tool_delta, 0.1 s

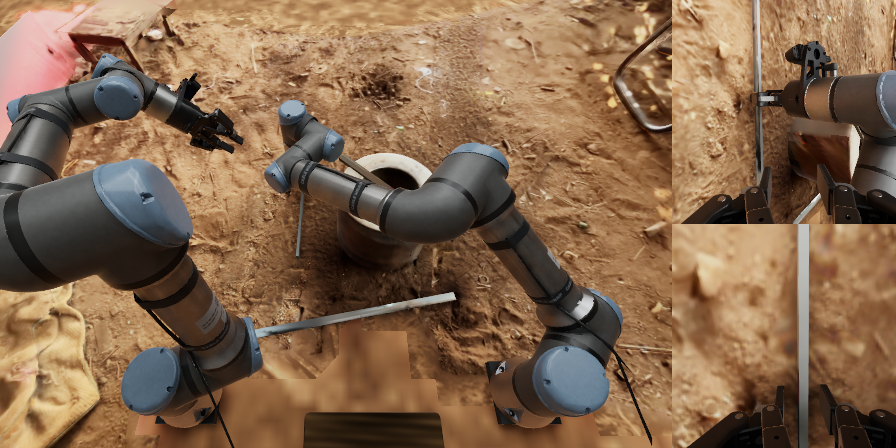R -124 920 722, 0 100 0, 100 0 -2, 34. L -279 666 661, 70 72 1, 72 -70 0, 44. Camera 941, -1 85 52, 100 1 0

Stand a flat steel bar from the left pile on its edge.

R500500474500500500501 L500500500500500500499
